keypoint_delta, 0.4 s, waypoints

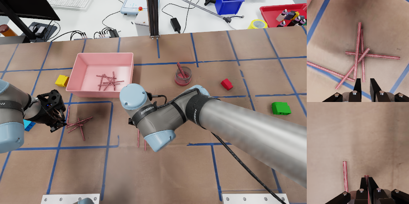R -76 667 180, 0 100 0, 100 0 2, 6. L -442 604 179, 0 100 0, 52 0 -86, 15. Camera 704, -5 91 41, 100 5 0

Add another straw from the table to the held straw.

R480511499504500501493500501 L470496505500500495502500506
